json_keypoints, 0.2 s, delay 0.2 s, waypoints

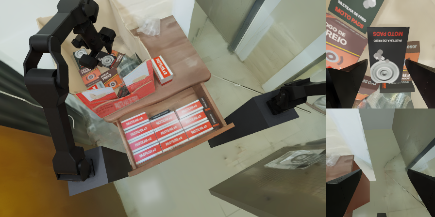R 352 -397 285, 77 2 -64, 1 -100 -1, 86. L 428 227 39, -1 -5 -100, 73 -68 2, 71. Camera -72 121 647, 31 -10 -95, -31 -95 0
{"right": {"points": [259.7, -398.5, 361.8, 351.3, -343.6, 285.6, 352.5, -449.6, 284.5]}, "left": {"points": [430.1, 232.4, 158.7, 461.6, 195.4, 39.9, 395.2, 257.7, 37.8]}}

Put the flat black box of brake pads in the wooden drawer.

{"right": {"points": [259.7, -398.5, 361.5, 351.3, -343.6, 285.3, 352.5, -449.6, 284.2]}, "left": {"points": [430.0, 231.9, 154.9, 461.9, 195.5, 36.0, 395.1, 257.7, 34.1]}}
